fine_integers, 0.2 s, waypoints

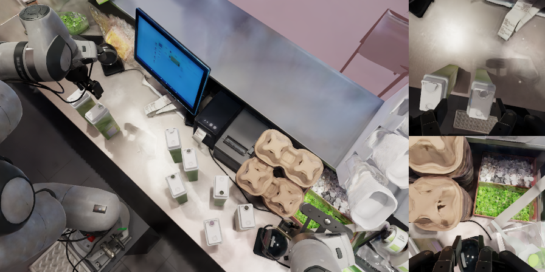R 375 -195 282, 40 4 -91, 13 -99 1, 27. L 270 610 268, -1 -1 -100, 19 -98 1, 71. Camera 155 -29 1106, 28 26 -92, 67 -74 0
37511,-19508,28246,-30535,-2026,-6473,2740,26955,61027,26774,31153,3049,-167,7092

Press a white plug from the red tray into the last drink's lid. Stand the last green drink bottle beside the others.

41168,-23712,25785,-30297,-780,-7810,2730,28436,53791,26757,30931,5783,-4,7107
